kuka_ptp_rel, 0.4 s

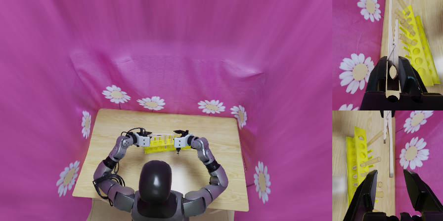R joints -56 -52 17 -14 3 16 61, 345 -55 234, 45 72 -53, 75 3 67, 39. L joints -52 60 -18 -17 -9 21 -56, 342 80 222, 51 -69 -52, -75 -5 -66, 15. Camera -97 -26 1172, 54 3 -84, 7 -100 1

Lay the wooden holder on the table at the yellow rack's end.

R: PTP_REL {A1 11.63, A2 -8.88, A3 -12.69, A4 -5.42, A5 3.03, A6 7.50, A7 -2.37}
R: GRIP(39.9)
L: PTP_REL {A1 11.39, A2 1.02, A3 13.64, A4 -0.49, A5 -10.81, A6 15.36, A7 7.36}
L: GRIP(0.0)
